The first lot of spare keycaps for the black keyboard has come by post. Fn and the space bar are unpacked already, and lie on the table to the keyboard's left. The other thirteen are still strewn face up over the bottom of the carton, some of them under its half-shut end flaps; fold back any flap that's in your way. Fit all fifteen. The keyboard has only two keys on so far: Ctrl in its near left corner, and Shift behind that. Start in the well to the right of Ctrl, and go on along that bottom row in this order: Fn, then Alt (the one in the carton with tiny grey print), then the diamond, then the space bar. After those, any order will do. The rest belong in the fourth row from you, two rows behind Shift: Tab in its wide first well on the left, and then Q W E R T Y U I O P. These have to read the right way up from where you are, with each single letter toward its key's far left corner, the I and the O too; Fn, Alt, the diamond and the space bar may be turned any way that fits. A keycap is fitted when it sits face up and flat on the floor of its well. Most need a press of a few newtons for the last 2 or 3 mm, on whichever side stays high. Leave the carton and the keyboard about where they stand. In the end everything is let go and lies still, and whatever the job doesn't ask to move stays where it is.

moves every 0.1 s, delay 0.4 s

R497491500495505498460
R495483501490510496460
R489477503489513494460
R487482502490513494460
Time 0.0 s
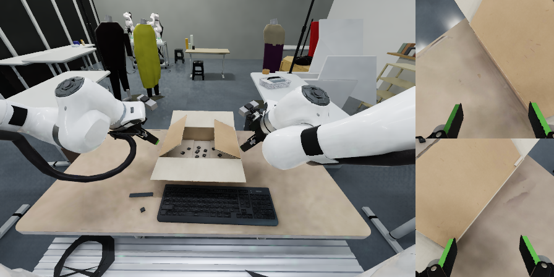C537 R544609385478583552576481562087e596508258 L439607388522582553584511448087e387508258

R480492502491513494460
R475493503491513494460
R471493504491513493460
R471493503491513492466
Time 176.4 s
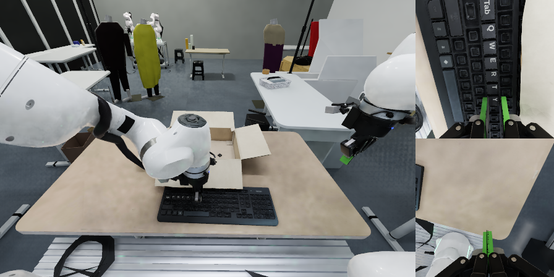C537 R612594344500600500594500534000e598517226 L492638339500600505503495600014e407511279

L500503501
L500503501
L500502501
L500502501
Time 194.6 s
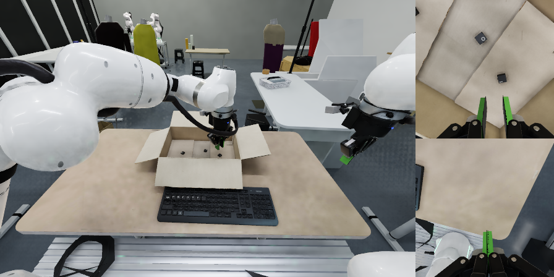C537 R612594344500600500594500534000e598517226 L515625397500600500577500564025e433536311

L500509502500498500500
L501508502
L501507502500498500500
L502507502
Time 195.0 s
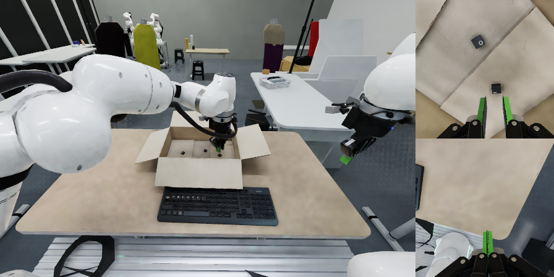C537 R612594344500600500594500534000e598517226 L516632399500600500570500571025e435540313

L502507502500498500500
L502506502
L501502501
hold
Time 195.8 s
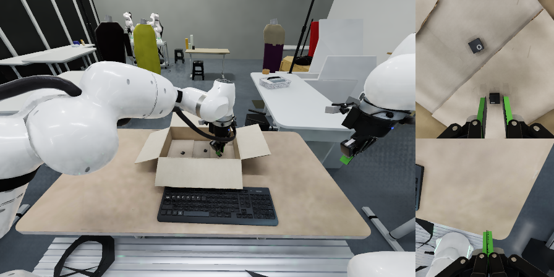C537 R612594344500600500594500534000e598517226 L516637400500600500567500574025e436542315

L500506500
L501509500
L501509500
L501508499
L500505499
L501503500
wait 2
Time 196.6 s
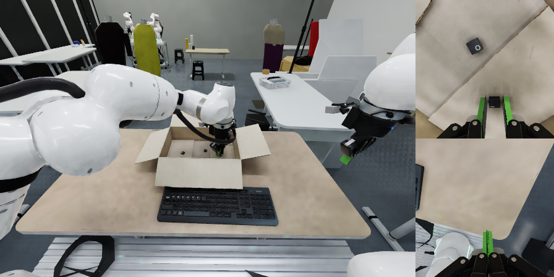C537 R612594344500600500594500534000e598517226 L516640400499600500567501574025e437543315

hold
L501501501500500500475
L500501501500500500475
L500500500500500500478
L500499500500501500486
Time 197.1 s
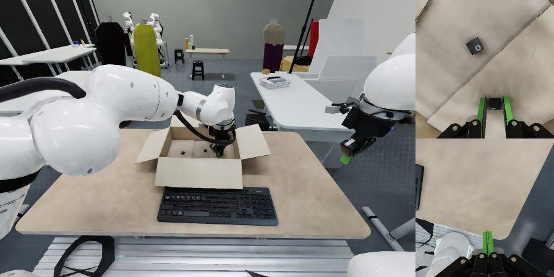C537 R612594344500600500594500534000e598517226 L516641399500600500568501574025e437543315

L500499499500501500486
L500499499500500500486
L499476498500502500490
L498452496500504500490
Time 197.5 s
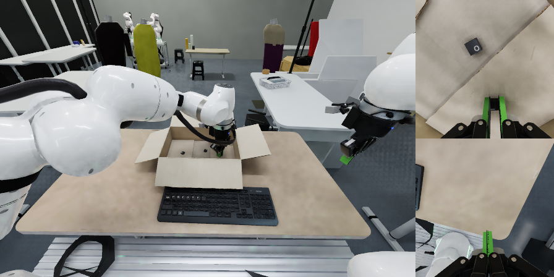C537 R612594344500600500594500534000e598517226 L516641400500600500568500574014e437543315

L496451490500511500490
L495471486500518501490
L497491485500519500490
L497488486500518500490
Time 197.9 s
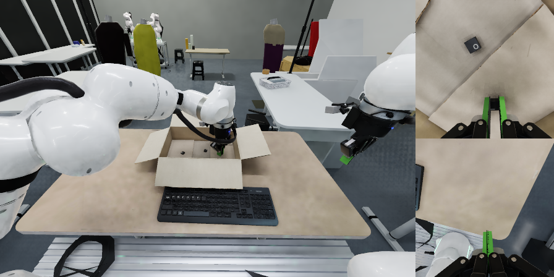C537 R612594344500600500594500534000e598517226 L517635399500600500569500572014e436542314

L494482486501519500490
L494484485501519501490
L495486485500519500490
L496486486500519500490
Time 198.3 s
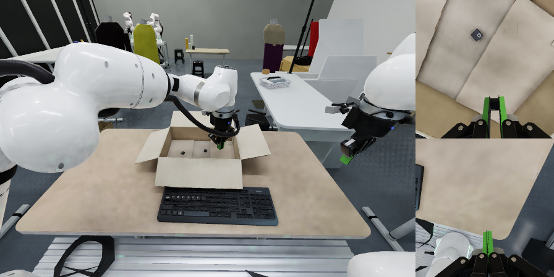C537 R612594344500600500594500534000e598517226 L516623394500600500585500553014e432535310

L494487485500518500490
L495488483501518501490
L495493481501519501490
L494496481501519500490
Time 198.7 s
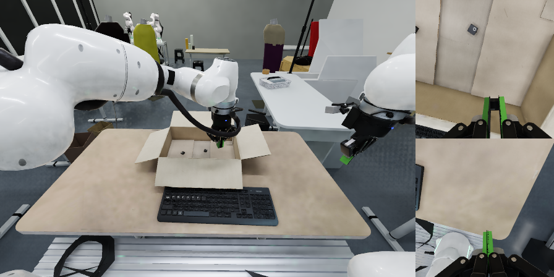C537 R612594344500600500594500534000e598517226 L514616388500600501596500526014e428529306

L493500480501519500490
L493501480501519500490
L495500479501519501490
L495500480501518501490
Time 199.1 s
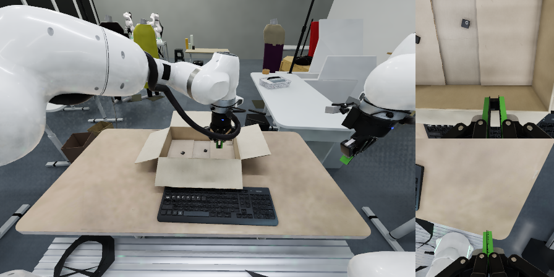C537 R612594344500600500594500534000e598517226 L512611381500600501600500498014e425524301

L494501480501518500490
L494503480501519500490
L494507481501519500490
L495509483501519501490
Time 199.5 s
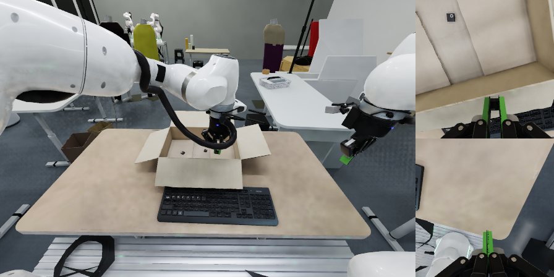C537 R612594344500600500594500534000e598517226 L510611372500600502595501470014e420520296

L495512484501519501490
L495512483501518500490
L495512483501518500490
L494511483501519500490
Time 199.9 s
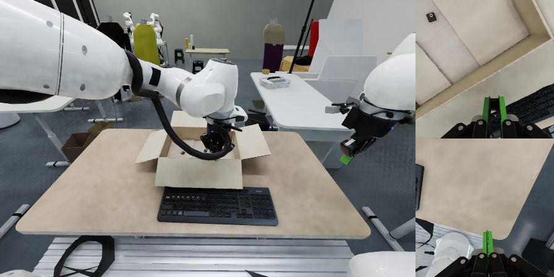C537 R612594344500600500594500534000e598517226 L508613364500600503583502444014e417517292

L495511483501519501490
L495512483501519501490
L495512483501519501490
L495512484501519500490
